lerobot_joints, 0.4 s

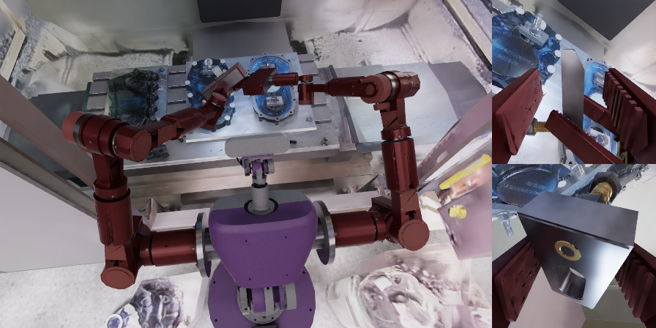R joints 73 95 -62 -78 -89 31 69, 650 32 236, 37 86 -36, -80 48 35, 44. L joints 85 -102 -113 -93 -70 20 -154, 638 62 294, 84 -9 -53, 22 -84 50, 41. Camera -166 48 1099, 45 -3 -89, -10 -99 -2
{"right_j1.pos": 72.7, "right_j2.pos": 95.4, "right_j3.pos": -61.6, "right_j4.pos": -77.5, "right_j5.pos": -88.6, "right_j6.pos": 30.7, "right_j7.pos": 68.7, "right_grip.pos": 48, "left_j1.pos": 85.2, "left_j2.pos": -101.6, "left_j3.pos": -113.0, "left_j4.pos": -92.6, "left_j5.pos": -70.2, "left_j6.pos": 19.6, "left_j7.pos": -153.6, "left_grip.pos": 45}

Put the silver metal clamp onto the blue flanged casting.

{"right_j1.pos": 72.7, "right_j2.pos": 95.4, "right_j3.pos": -61.2, "right_j4.pos": -77.4, "right_j5.pos": -88.4, "right_j6.pos": 30.7, "right_j7.pos": 68.2, "right_grip.pos": 0, "left_j1.pos": 75.5, "left_j2.pos": -98.8, "left_j3.pos": -117.8, "left_j4.pos": -100.7, "left_j5.pos": -77.3, "left_j6.pos": 22.0, "left_j7.pos": -147.8, "left_grip.pos": 44}
